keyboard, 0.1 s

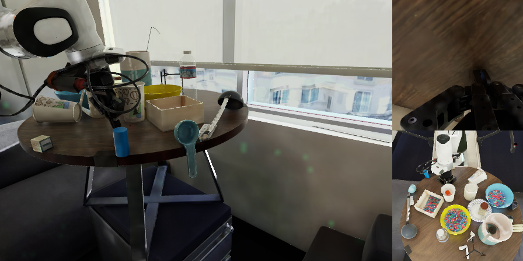R -238 220 633, 13 98 18, -82 0 58, 6. Camera 234, -1 36 93, 100 3 0

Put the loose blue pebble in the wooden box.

> d1 r16 s3 e1 x6
